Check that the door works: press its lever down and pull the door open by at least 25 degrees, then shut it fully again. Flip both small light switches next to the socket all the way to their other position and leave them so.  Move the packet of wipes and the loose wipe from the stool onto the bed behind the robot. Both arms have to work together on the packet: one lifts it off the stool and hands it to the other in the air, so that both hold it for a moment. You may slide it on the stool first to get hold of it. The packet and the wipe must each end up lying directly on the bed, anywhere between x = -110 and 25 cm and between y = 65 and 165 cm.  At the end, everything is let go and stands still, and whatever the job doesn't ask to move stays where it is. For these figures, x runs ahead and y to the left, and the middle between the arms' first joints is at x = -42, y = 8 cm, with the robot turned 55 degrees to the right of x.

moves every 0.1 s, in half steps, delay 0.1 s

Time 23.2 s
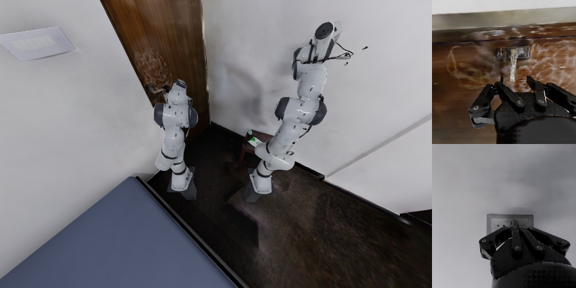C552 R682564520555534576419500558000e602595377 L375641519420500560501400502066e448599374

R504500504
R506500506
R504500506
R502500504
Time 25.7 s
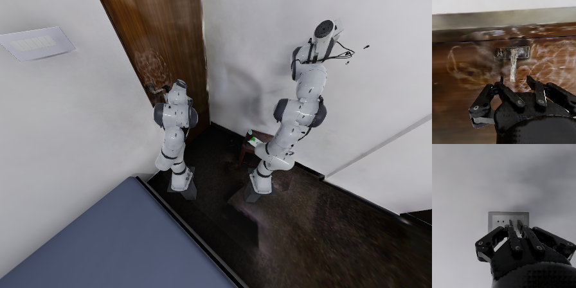C552 R676561515555534576419501558023e598594371 L375641519420500560501400502066e448599374

R458486469500500500535
R473492476500500500526
R481496483500500500540
R483496487500500500534
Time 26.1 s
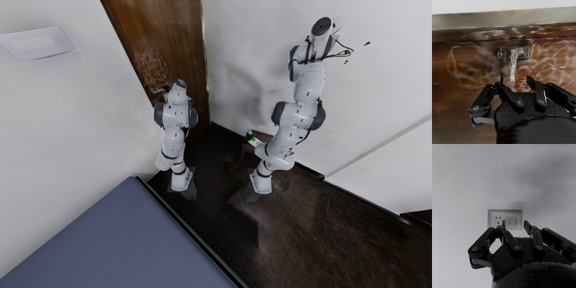C552 R669558510555534576419500558058e593593365 L375641519420500560501400502066e448599374

R477492483500500500525
R479494481500500500516
R487498487500500500508
R489498491
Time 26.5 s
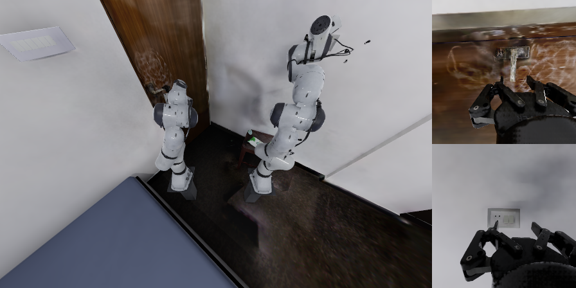C552 R665556507555534576419500558088e591593363 L375641519420500560501400502066e448599374

R487498491
R487498487
R487498487
R493498492
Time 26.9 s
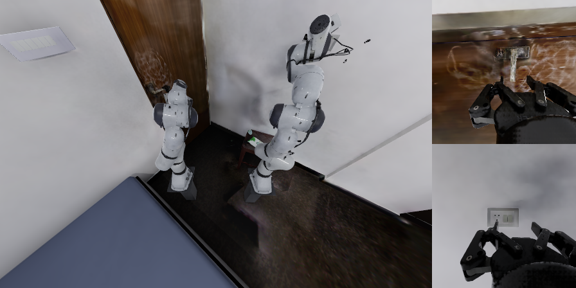C552 R663555505555534576419500558088e590593361 L375641519420500560501400502066e448599374

R496500496
hold
hold
hold
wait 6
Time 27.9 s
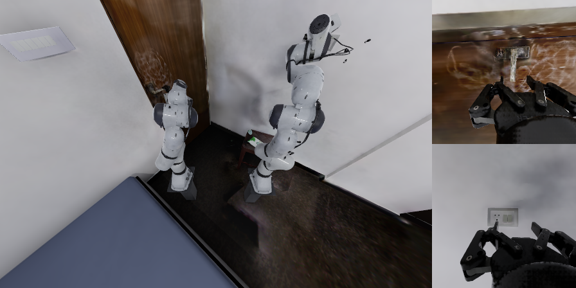C552 R662555504555534576419500558088e589593360 L375641519420500560501400502066e448599374

R498514506496498502500e502500500
R491554521488492501500e504500502
R479610543476484501500e506500504
R466664558468478500500e509500509
R448706561460470500500e511500511
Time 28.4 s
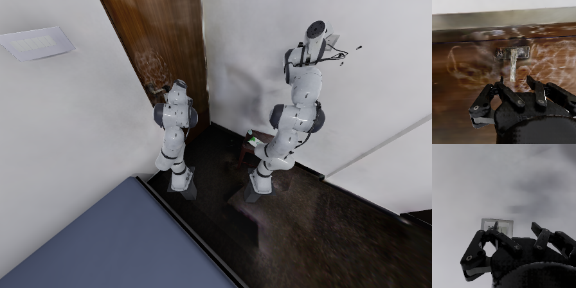C552 R659572510549544575414507551088e590593361 L375641519420500560501400502066e448599374

R427740552454464499500e511500511
R410766535450458499500e513500513
R393784509448454499500e513500515
R381792479446450501500e511500517
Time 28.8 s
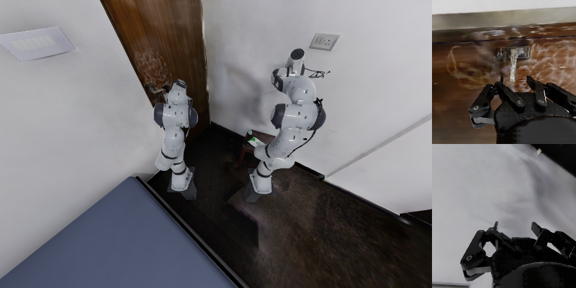C552 R642626519529570565404522520088e593593364 L375641519420500560501400502066e448599374

R373788444446446501500e507500518
R373772414448446501500e505502518
R381750388452448503500e505502518
R392720371456450503500e503502516
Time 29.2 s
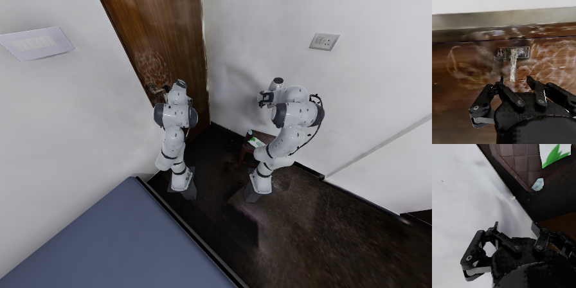C552 R615686504509592538406520472088e594594368 L375641519420500560501400502066e448599374

R410686364462454504500e501502516
R428652367468462504500e499502514
R445616382474468504500e499502512
R463580412482476503500e499502510
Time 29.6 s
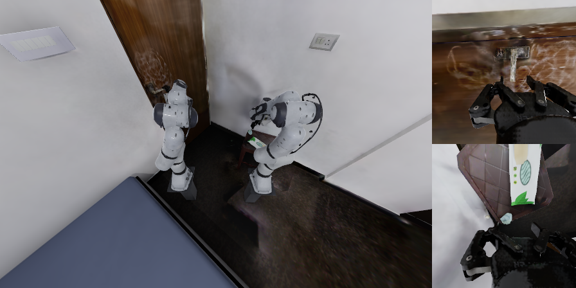C552 R596724475498599511420505440088e594594371 L375641519420500560501400502066e448599374

R481542451490488501500e500500508
R493514486e502500506
hold
R502498506
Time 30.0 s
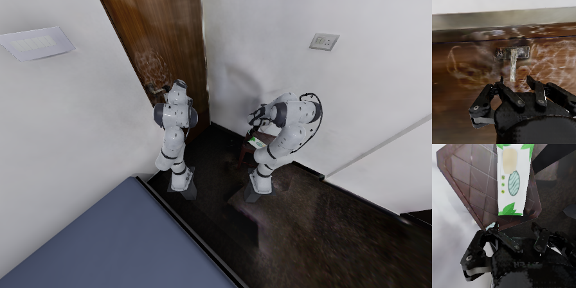C552 R593732465497600504425500434088e594594371 L375641519420500560501400502066e448599374

hold
hold
hold
hold
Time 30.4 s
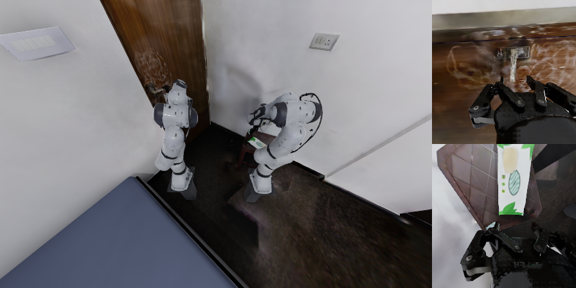C552 R593732466497600504425500433088e594594372 L375641519420500560501400502066e448599374

hold
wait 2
R491524509500500500486
R483544519500500500486
R478552525500500500488
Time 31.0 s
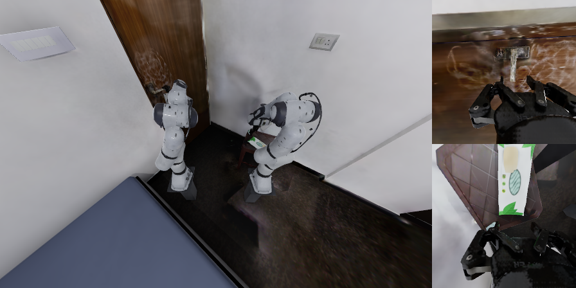C552 R592735467497600504426500433081e594594374 L375641519420500560501400502066e448599374

R487528515
R491514509500500502486
R492514507502500502486
R487522511502500502488
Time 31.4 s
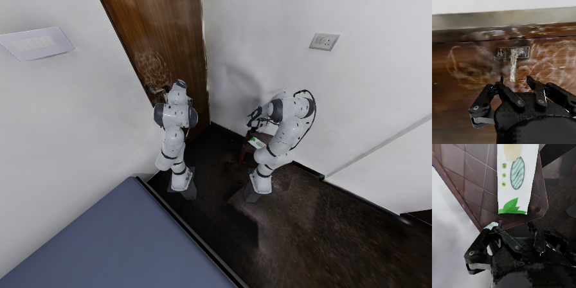C552 R590741470497600503426500433067e594596383 L375641519420500560501400502066e448599374

R489520511
R492514507
R494510506
R492512505
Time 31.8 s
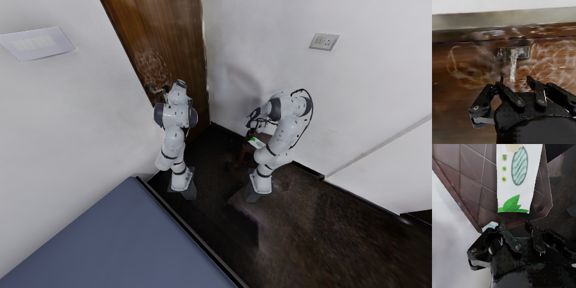C552 R588745471496600504426500433059e593598388 L375641519420500560501400502066e448599374

R492512507
R492512507
R496506504
R496502502
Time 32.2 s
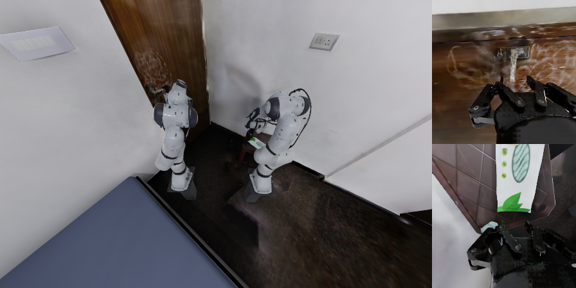C552 R587748472496600504426500433059e593599391 L375641519420500560501400502066e448599374

hold
hold
hold
hold
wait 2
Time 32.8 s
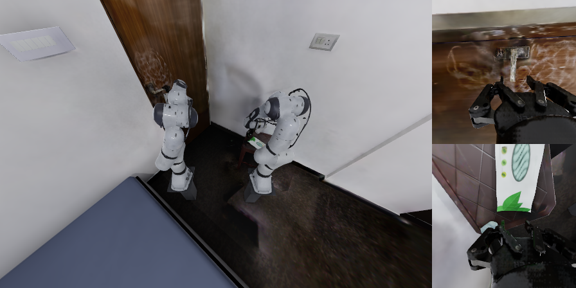C552 R587748473496600504426500433059e593599391 L375641519420500560501400502066e449599374

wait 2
R500516498 L523500481
R500532500 L548500465
R500546500 L565500450
R500530504 L538500468
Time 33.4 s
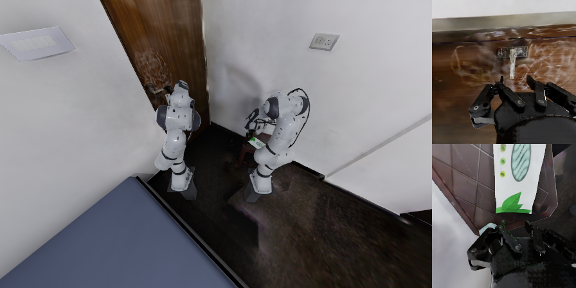C552 R587752472496600504426500433059e593600393 L382641515420500560501400501066e453600369

R502518502 L528510474496504498500
R502518500 L538516474492510498500
R502526498 L552514465492510498500
R508520495 L554518463488514499500
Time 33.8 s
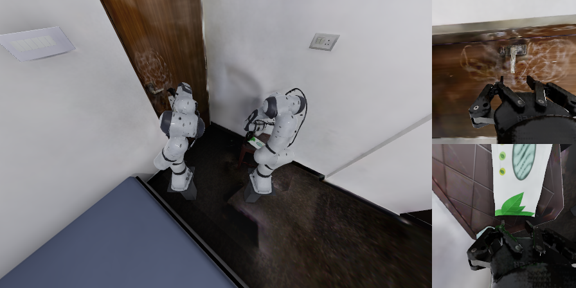C552 R587756472496600504426500433059e593602398 L391643509423502564501400504066e458604361

R513508491 L550532471482520497500
R513500491 L536526476484516495500
R500500474500488500500 L540522474486516497500
R491500457500476500500 L550530475482520497500
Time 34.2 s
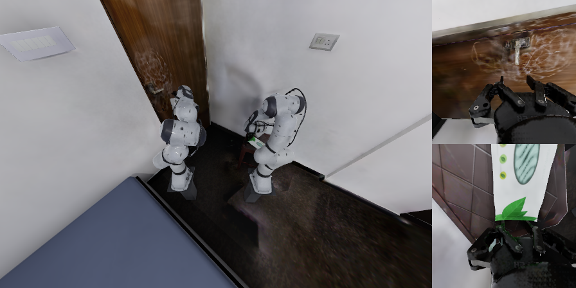C552 R589758470496600504427500432059e593603399 L401648503431511572500401515066e460607350

R495498458500480500500 L540528476486518495500
R500498460500478500500 L540524474486518497500
R501500458500472500500 L550532475482522497500
R498500460500480500500 L542526475484518495500
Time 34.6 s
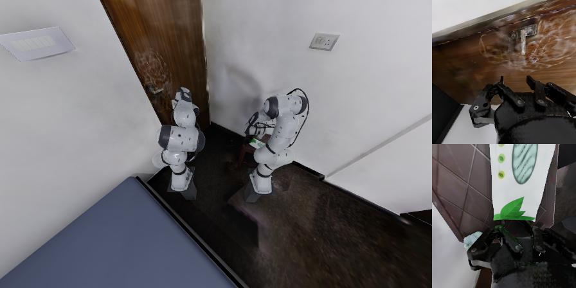C552 R587758462496600503440500420059e594601395 L411654499443521579501403526066e459608342

R502498460500480500500 L540522474486516497500
R505498456500474500500 L550530475482520497500
R506500460500480500500 L542528477484518497500
R520498469500488500500 L538524474486518497500
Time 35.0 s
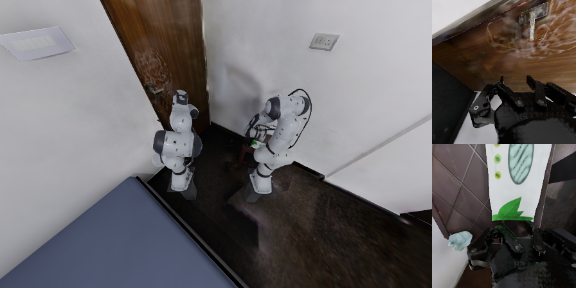C552 R588759453495600502454500411059e594599391 L421660494455532584502407536066e454609335

R532500476500492500500 L548530475482522497500
R535500480 L542528477484518497500
R535498480 L540528476484516497500
R535498482 L550532475482520497500
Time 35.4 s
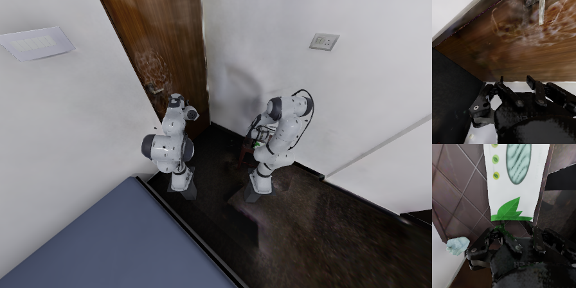C552 R594759447495600502458500409059e595598388 L431666488469542585507412546066e443607329

R537498484 L543528479484518495500
R537500482 L538528476484518497500
R539500482 L548530475482522499500
R537500482 L544530477484518497500
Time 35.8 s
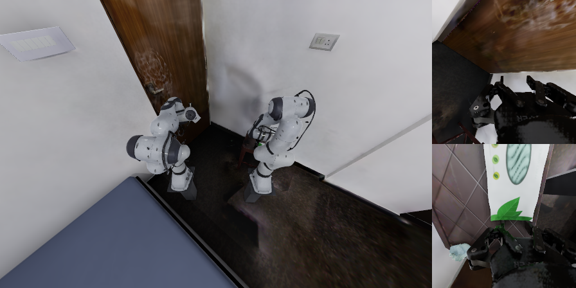C552 R601758444495600502458500409059e596597386 L439671484481551584512416554066e432606326

R539498484 L540528476484518497500
R537498482 L548528477482522497500e421490515
R537500482 L544530477482518495500e423490519
R529500488 L539530478482518497500
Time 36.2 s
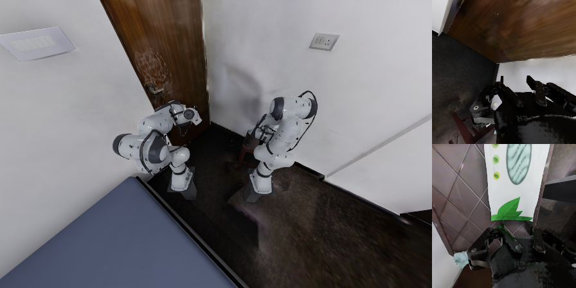C552 R609758441495600503458500409059e598597385 L449677478495561579518423561066e417604327

R518500493 L548528477484520499500
R516500493 L544530477484518497500
R508470496498502504500 L535524480486516497500
R496440502496504506500 L533522482486516497500
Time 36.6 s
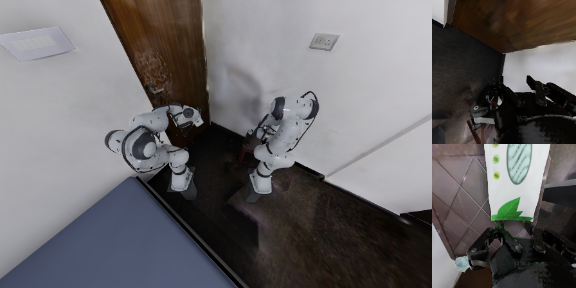C552 R613758439495600502458500409059e598596382 L458682473506569572525429566066e405603332

R490416503496506506500 L544530477482518497500
R494448500 L529518488488512499500
R511472491496508508500 L533518486488514499500
R527478486493516514500 L543528479484520497500e457496549
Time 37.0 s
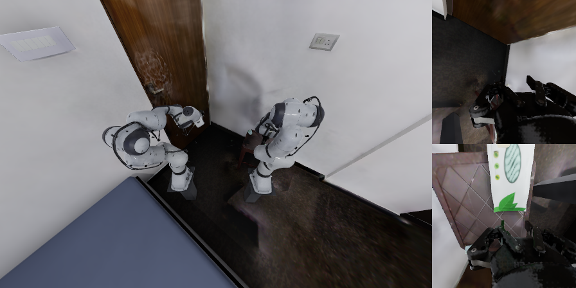C552 R612746439491600500453496412059e593593366 L466687469515575564532435569066e396602339

R529472492493514514500 L548530475484520497500e457496553
R531478490493514516500 L541526481484520497500
R537494480491520517500 L545526479484522497500
R543496485493518516500 L544530477484518497500
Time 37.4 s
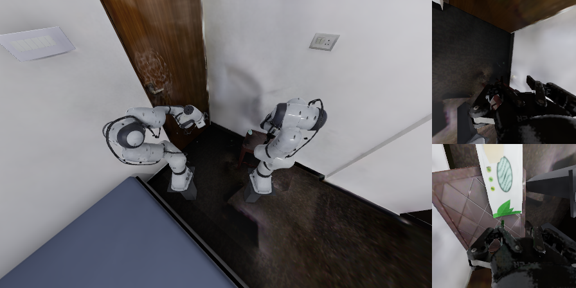C552 R617742436481598497444487418059e594593364 L475692464525581553540441571066e391601347

R545492487491518517500 L520512493492508500500
R543492483489524521500 L500498504
R564490474488528525506 L496500502
R566490476488526525506
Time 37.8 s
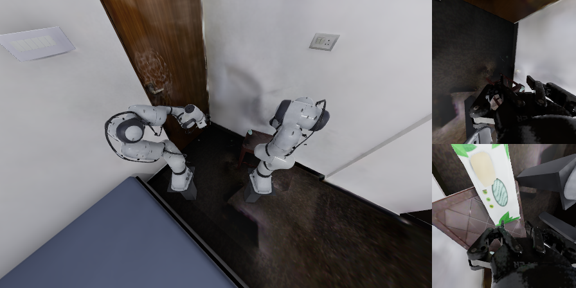C552 R627740432467594496433473430060e600594367 L479695462529583547543445572066e389601352

R555488479488526525506
R557488479488526525500
R562490476488526525500
R562490476488526525500
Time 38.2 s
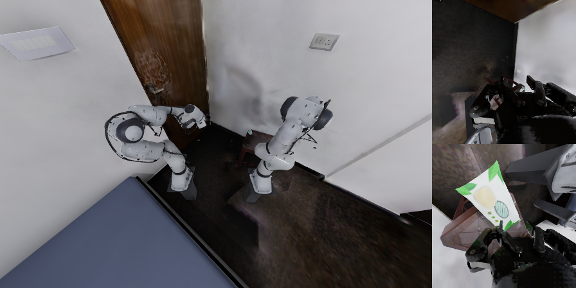C552 R640738427450586497427456448066e609596374 L479695462529584547543445571066e389601352

R559490480488528525500
R559488478489528523500 Le490504507
R561488478489526523505 Le487504509
R561488478488526525505
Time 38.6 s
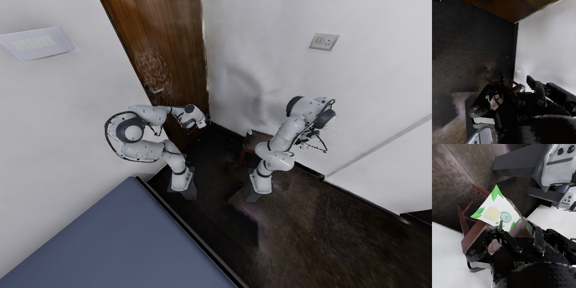C552 R652736422435576502427439468066e620600380 L479695462529584547543445571066e388601353

R561490478488526525506
R562490476488528525500
R555498479488528525500
R551508481488526525500
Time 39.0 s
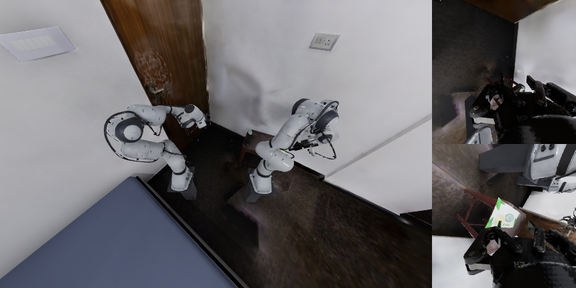C552 R665734416423562513436424490073e634608386 L479695462529584547543445572066e387601353

R539526486489524523500
R529530490491522519500
R520524493493518516500
R516518493495512512500
